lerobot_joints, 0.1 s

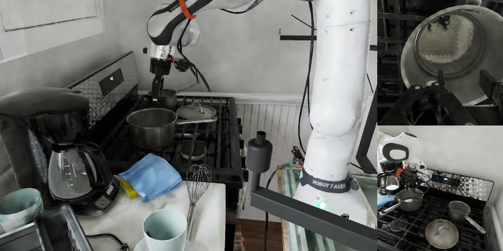R joints -22 10 0 -115 13 127 -42, 569 -198 185, 13 15 -98, -22 97 12, 51. Camera 215 723 543, 22 -88 -42, -97 -24 0
{"j1.pos": -22.4, "j2.pos": 9.9, "j3.pos": -0.3, "j4.pos": -114.6, "j5.pos": 13.0, "j6.pos": 127.5, "j7.pos": -41.7, "grip.pos": 58}

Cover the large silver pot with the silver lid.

{"j1.pos": -29.6, "j2.pos": 19.2, "j3.pos": -2.3, "j4.pos": -103.7, "j5.pos": 8.9, "j6.pos": 124.1, "j7.pos": -31.2, "grip.pos": 58}
